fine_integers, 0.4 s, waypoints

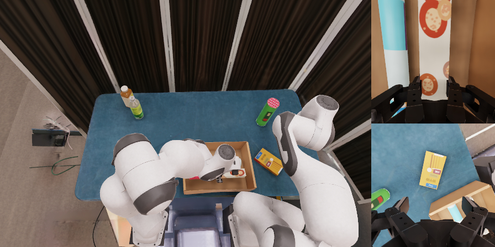R 311 -387 302, 0 0 -100, -91 41 0, 85. L 210 -95 76, 0 0 -100, -100 -8 0, 33. Camera -93 49 1205, 47 3 -88, 5 -100 -1
31063,-38654,30201,-17127,26328,-21,8494,20958,-9528,7626,23020,-21317,-19,3297

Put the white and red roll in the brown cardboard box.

31068,-38673,30205,-17128,26328,-20,8500,21066,-9634,4970,23017,-21266,7,6
